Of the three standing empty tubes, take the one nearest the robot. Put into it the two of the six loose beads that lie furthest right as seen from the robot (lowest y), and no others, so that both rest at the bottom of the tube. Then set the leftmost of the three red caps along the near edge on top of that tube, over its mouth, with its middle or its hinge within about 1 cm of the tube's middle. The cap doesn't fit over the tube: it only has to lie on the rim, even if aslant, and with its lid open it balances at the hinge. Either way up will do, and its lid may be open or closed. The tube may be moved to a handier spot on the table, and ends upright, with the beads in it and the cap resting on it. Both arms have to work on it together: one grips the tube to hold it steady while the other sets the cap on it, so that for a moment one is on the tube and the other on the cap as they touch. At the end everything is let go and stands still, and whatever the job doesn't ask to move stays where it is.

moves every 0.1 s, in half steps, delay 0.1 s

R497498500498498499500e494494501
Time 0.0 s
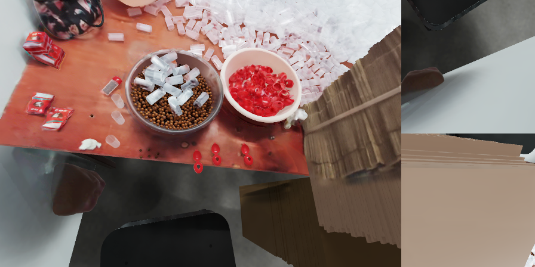C570 R629557225497596529582519446114e652472232 L379572226495596528518528406114e442545209

R487492500494496495500e480480502
R480484496489494488500e459462500
R472476493484492482500e440444495
R469468488481492476500e423430487
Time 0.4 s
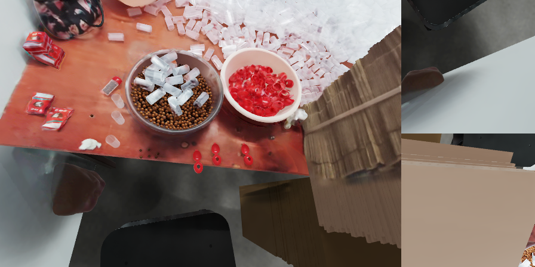C570 R626555223503598520585508449114e646466232 L379572226495596528518528406114e442545209

R468462482480494471500e409422475
R469460475478496464500e399418459
R473458470480500461500e395420445
R477456465483506460500e393428431
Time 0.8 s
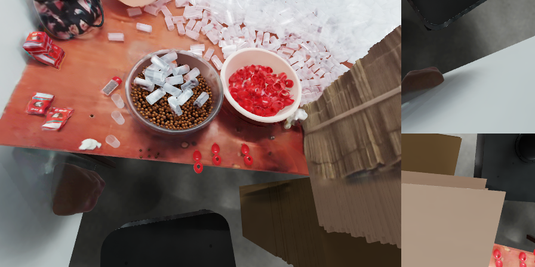C570 R620547217527596501585477453114e627450225 L379572226495596528518528406114e442545209

R480458461485510462500e399438421
R482464462488514464500e408450417
R483470463492516468500e419464419
R487478469496514473500e433474427
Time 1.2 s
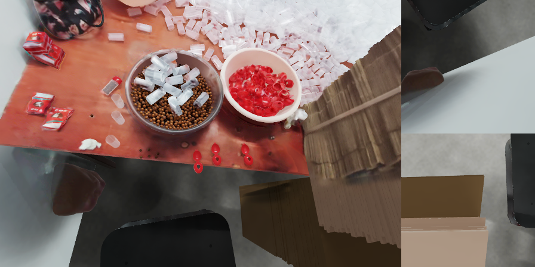C570 R617538207553583485569447451114e607438210 L379572226495596528518528406114e442545209

R489484478498510483500e452486445
R492492488500506490500e472494467
R494498498e489498486
R496500502
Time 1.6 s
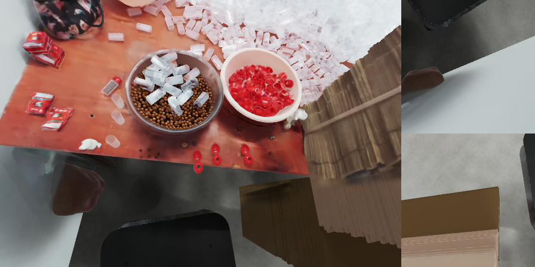C570 R616535203562576479558438447114e597435200 L379572226495596528518528406114e442545209

hold
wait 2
R495504506502498501500e502502504
R487510523505492504500e496504515
R475518544511486506500e489510530
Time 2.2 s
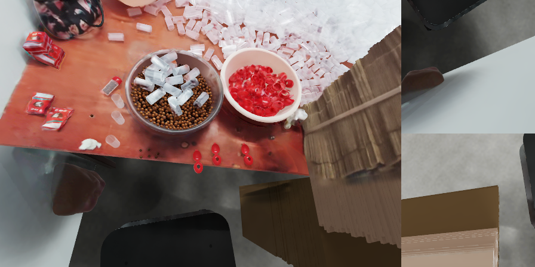C570 R614536204561576480559439447114e597435200 L379572226495596528518528406114e442545209

R458530564514480509500e480516540
R438540579517474511500e474524551
R417552590520470516500e466532560
R391564592521468522500e464542569
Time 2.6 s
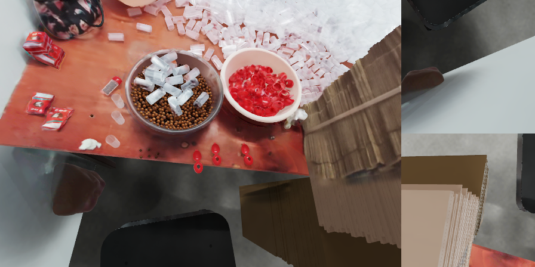C570 R604543219557582500572450452114e592440209 L379572226495596528518528406114e442545209

R365572586521468528500e459552572
R340578576522470533500e454564576
R317584563520474539500e451576576
R300584546517482545500e452588575
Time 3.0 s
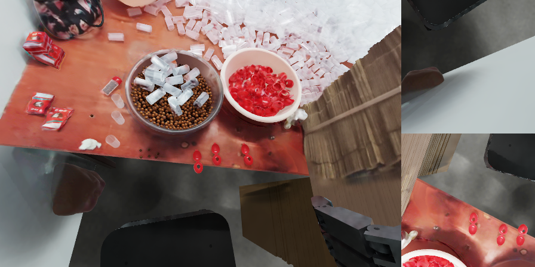C570 R572559238533590527591477465114e584452225 L379572226495596528518528406114e442545209

R290580527516490549500e453600570
R287572512512498551500e454608563
R291562500508508550500e456618554
R305554496505520548500e459622541
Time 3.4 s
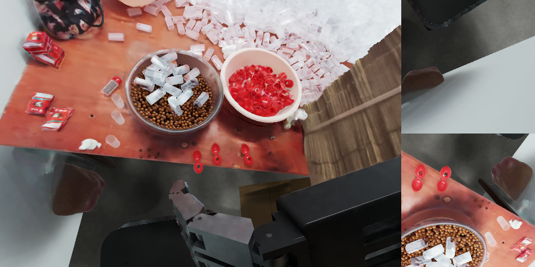C570 R527576244496591541594517470114e574474239 L379572226495596528518528406114e442545209

R326550495502530542500e462628531
R352546501499538536500e466626519
R377550505496544527500e472624509
R406556508490548518500e477620499
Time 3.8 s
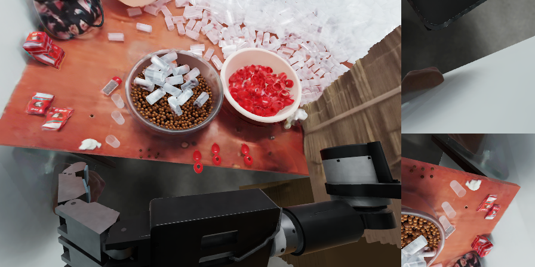C570 R490586245479586547575545451114e566500245 L379572226495596528518528406114e442545209

R434564511487550510500e482612490
R459572513485550503500e485606483
R481576508485546496500e489592478
R495576503485540490500e493580477
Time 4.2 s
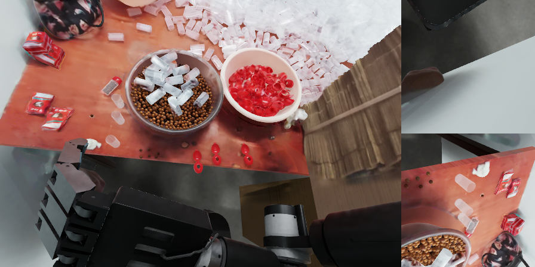C570 R477599248492588547548544425114e562524243 L379572226495596528518528406114e442545209

R504570498485534490500e495566478
R511560496488526490500e496552479
R509546495489518491500e499536486
R507526495494510495500e499522492
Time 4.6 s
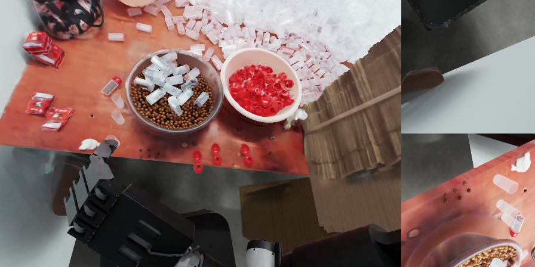C570 R478613248508592538532534412114e561537239 L379572226495596528518528406114e442545209

R504510498e500508497
hold
hold
hold
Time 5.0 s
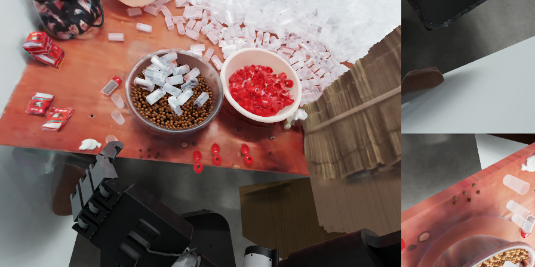C570 R478615247511593536530532410114e561539238 L379572226495596528518528406114e442545209

hold
L502504501e500500500
L502514504501502496500e500500500
L502530510506502489500e500500500
L506546515509502486500e499502502
L513560519510502482500e500502500
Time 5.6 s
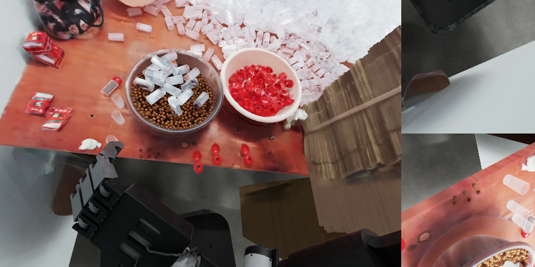C570 R479615247511593536530532410114e561539238 L380577227500595531519530407114e442545209

L519570521511502478500e500502500
L527580524514502473500e500504500
L536590529518500471500e500504500
L546594532520498470500e500504500
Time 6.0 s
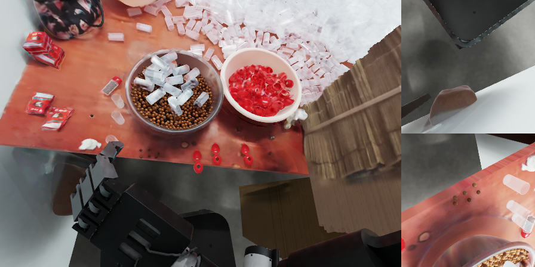C570 R479615247511593536530532410114e561539238 L385593232516590540524536410114e441545209

L557596534519496467500e497504500
L568596537522492466500e497504500
L578592540525486463500e497504500
L587584542523484462500e497502500
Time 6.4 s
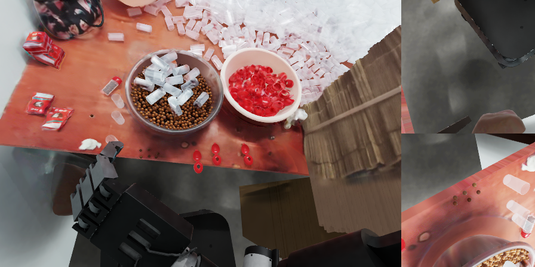C570 R479615247511593536530532410114e561539238 L397613240534576555538543418114e441546209

L593576545523480462500e497504500
L596568547525476463500e498504499
L596556550522472464500e498504499
L595544551519470464500e497504500
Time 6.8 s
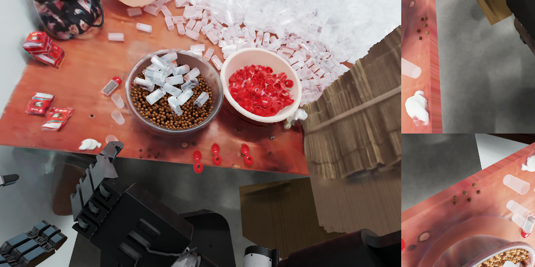C570 R479615247511593536530532410114e561539238 L417629251542553574562543434114e441547209

L592534552518470465500e498504499
L583524550517468467500e500506497
L575516551515466469500e500504497
L566510549511468473500e498504499
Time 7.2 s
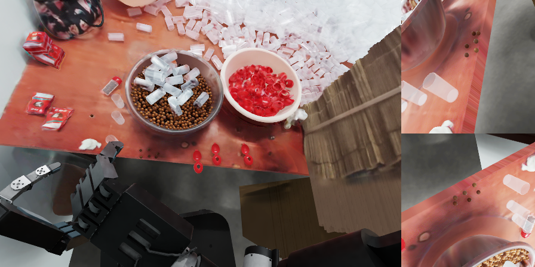C570 R479615247511593536530532410114e561539238 L436636262533533589585531457114e440548209

L556502545510470475500e498504499
L545500539508474478500e498504499
L538498533505478481500e497502500
L527496527503482484500e497502500
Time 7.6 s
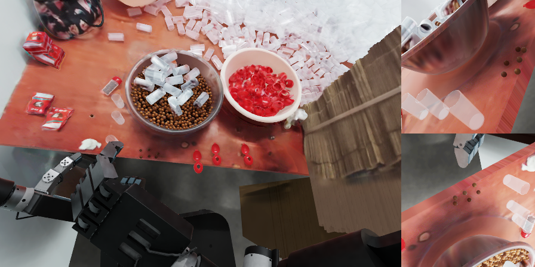C570 R479615247511593536530532410114e561539238 L447637271518522596596517478114e440549208

L516498521502486488500e497502500
L511498512502492494500e501500498
L503500503e501500498
hold
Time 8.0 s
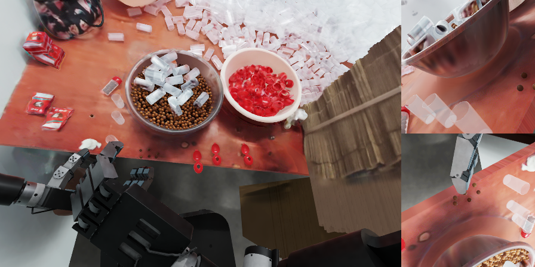C570 R479615247511593536530532410114e561539238 L451636275511520597599511487114e440549209

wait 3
L499504507506500489472
L501506514512500482472
L499508514514500480476
L497508513514500480471
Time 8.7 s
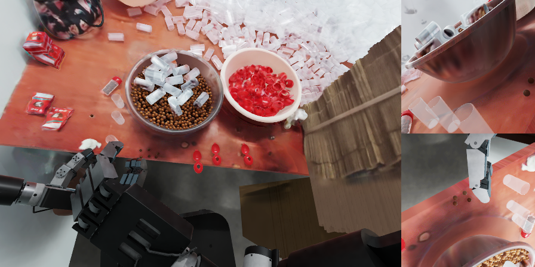C570 R479615247511593536530532410114e561539238 L451637276513512598599502487072e436551210

L498506519507498488500
L501506521
L502502517
L500502516500500500496
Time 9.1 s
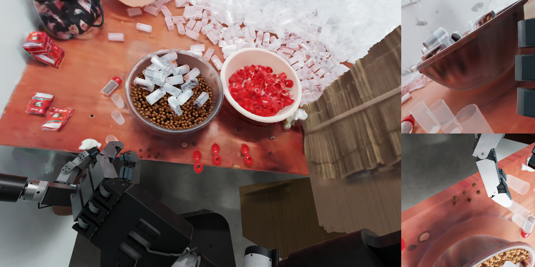C570 R479615247511593536530532410114e561539238 L452639280513507599599496487058e430554212

L502502517
L499502517
L500500513
L500500513
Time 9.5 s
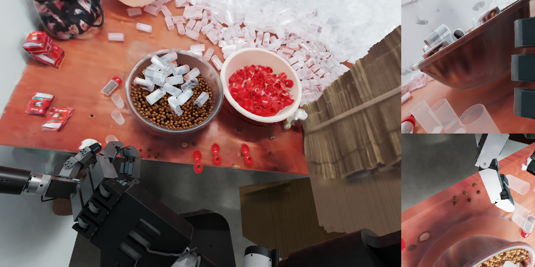C570 R479615247511593536530532410114e561539238 L452639283513507599599495487053e426553214

L501502511
L500502510
L500500510
L500500510
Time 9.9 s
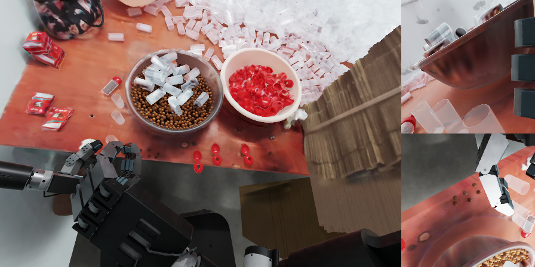C570 R479615247511593536530532410114e561539238 L452640285513507599599495487053e424552215

L501500508
L501500506
L501500506500500500492
L501502506500500500492
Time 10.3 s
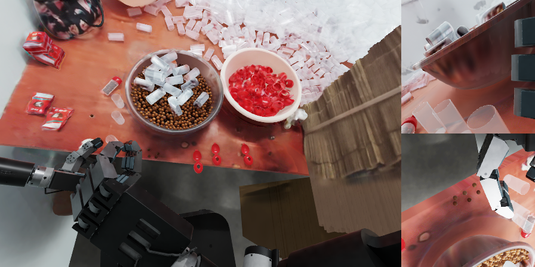C570 R479615247511593536530532410114e561539238 L452640287513507599599495487048e422552216

L501500506
L499500504
L499500504
L501502506
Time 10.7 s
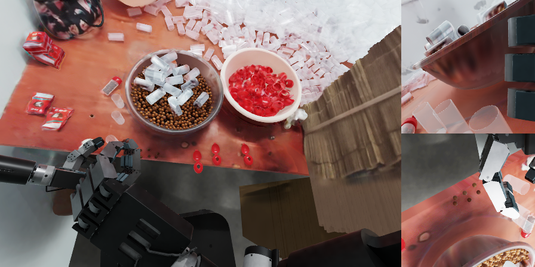C570 R479615247511593536530532410114e561539238 L453640288513507599599495487044e420552217

L501500506
hold
L502500501500500500490
L504502501500500500490
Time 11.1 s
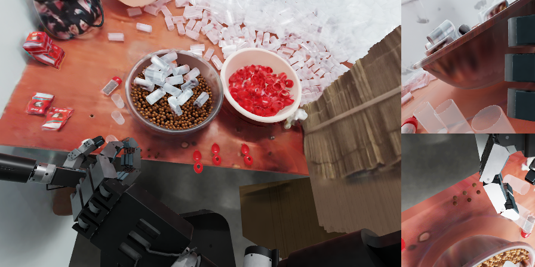C570 R479615247511593536530532410114e561539238 L453640288513507599599495487038e419551218

hold
L503500500500500500490
L503500500500500500490
L506498499
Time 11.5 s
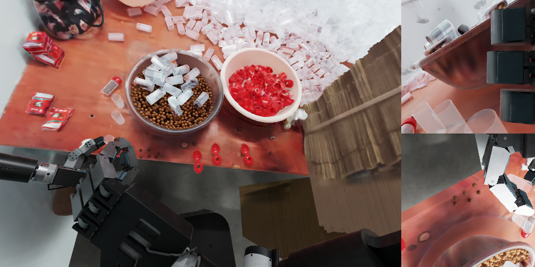C570 R479615247511593536530532410114e561539238 L453640288513507599599495487022e419551218

L506500499
hold
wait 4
L501494498
L503490497
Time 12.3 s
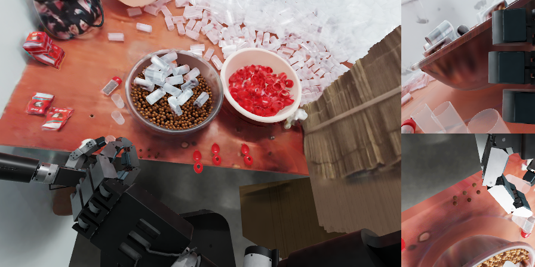C570 R479615247511593536530532410114e561539238 L454640289513507599599495487022e420551218

L509494489500504500500
L513498484500508500500
L514500483500510500500
L514500483500510500500
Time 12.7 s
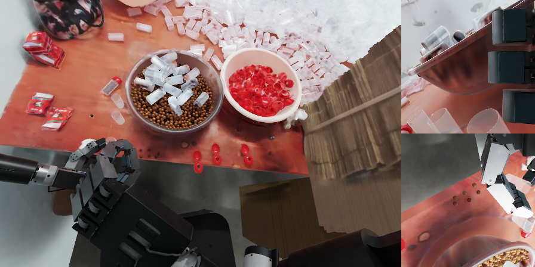C570 R479615247511593536530532410114e561539238 L455639287516507598599495484022e422551217

L508500491
L506500492500504500500
L510500488500506500500
L509500489500506500500
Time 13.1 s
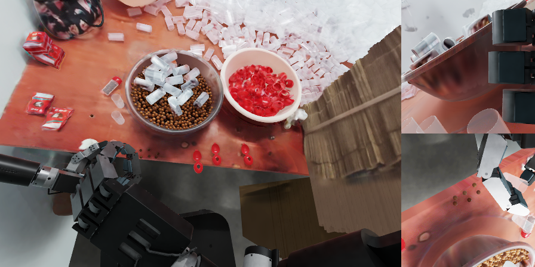C570 R479615247511593536530532410114e561539238 L457639284521507598598495479022e422551217

L504504495
L501508498
L501508498
L501508498
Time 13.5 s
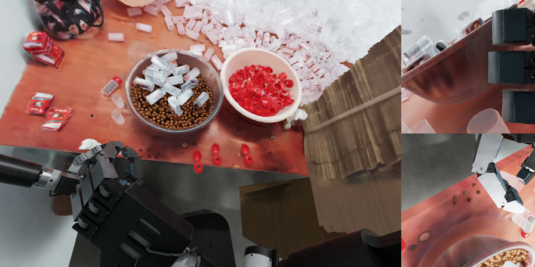C570 R479615247511593536530532410114e561539238 L459639283523507597597495477022e422551217

L498504499500500500511
L496502499500500500511
L494500501500500500511
L492500501500500500511
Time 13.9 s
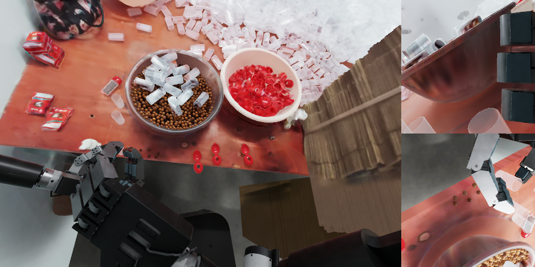C570 R479615247511593536530532410114e561539238 L458640283523507597597495477035e421552217

L494500501507504498500
L497504500513506497500
L498506499514508499500
L498504499515508497500
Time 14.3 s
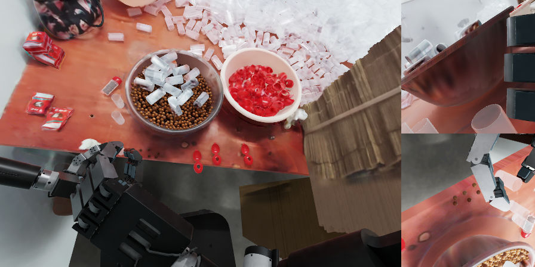C570 R479615247511593536530532410114e561539238 L457640283527500596596496473041e419553217

L497506500514506496500
L497506500513506497500
L498502499507504498492
L503502497501502498493
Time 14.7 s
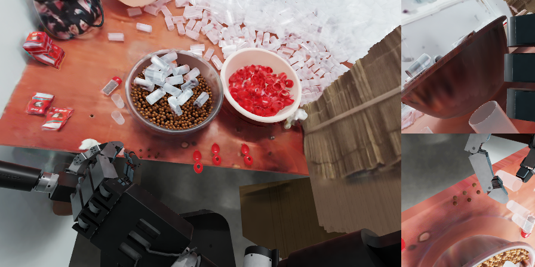C570 R479615247511593536530532410114e561539238 L457641283532490594595497468036e417555217

L504500498500500500492
L504500498500500500489
L506500499
hold
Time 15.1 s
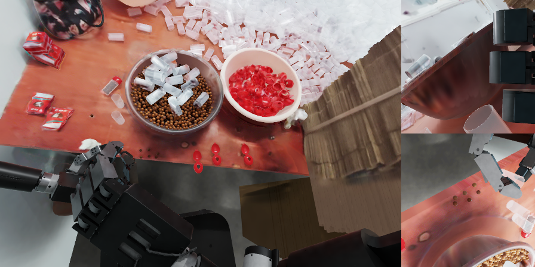C570 R479615247511593536530532410114e561539238 L457641283532490594595496468022e416555217

L501500498
hold
L500492500
L503484500
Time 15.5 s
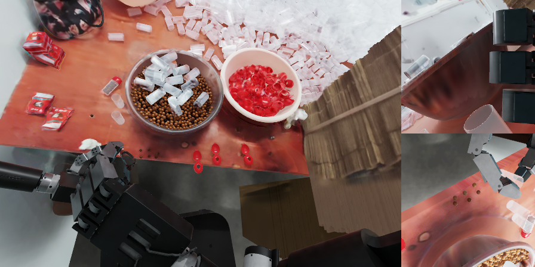C570 R479615247511593536530532410114e561539238 L458641282532490594595496468022e417555217

L503490500
hold
hold
hold
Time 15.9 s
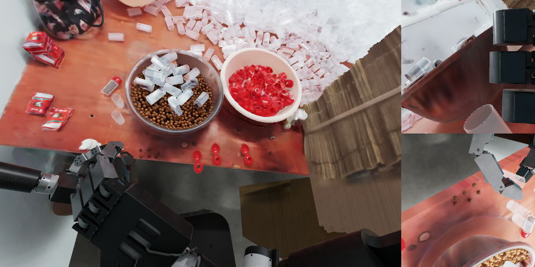C570 R479615247511593536530532410114e561539238 L458640282532490594594496467022e420554216

L503500487500500503500
L507500475
L508500481502500501500
L508500481
L509500474502500504500
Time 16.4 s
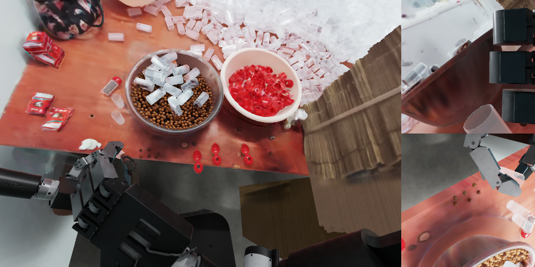C570 R479615247511593536530532410114e561539238 L459639279532489594594498467022e425555214

L508502481
L513508484503500503500
L514514483506500502500
L516516480505500504500
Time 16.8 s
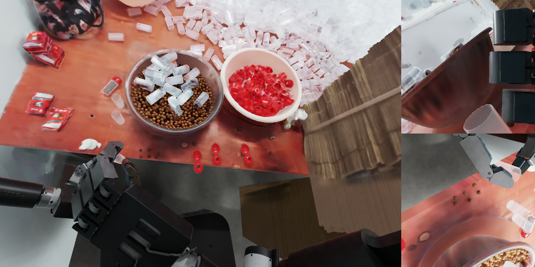C570 R479615247511593536530532410114e561539238 L460640275532488594595501468022e432555210

L515514484505500504500
L515516491506500505500e516514477
L515522497506500505500e512514482
L513514497
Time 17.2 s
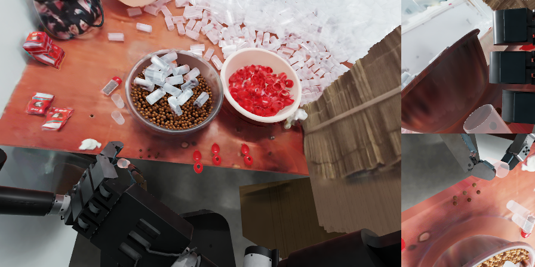C570 R479615247511593536530532410114e561539238 L464644272533485593594506468022e436558205

L511514499506500502500
L516520500509500505500
L510516498505500504500
L513516497505500504500
